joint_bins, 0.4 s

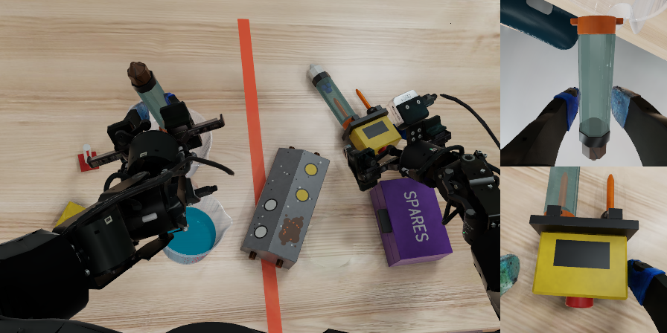R joints 24 18 -17 38 11 25 -11, 391 -180 25, 63 29 -72, 42 -91 -1, 89. L joints -36 -50 75 95 74 -33 23, 379 161 160, 87 -6 -49, -15 91 -39, 27. Camera 1 202 865, 37 -20 -91, -8 -98 18

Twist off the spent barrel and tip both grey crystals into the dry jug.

126 127 126 130 129 125 128 248 128 127 128 127 127 128 127 0
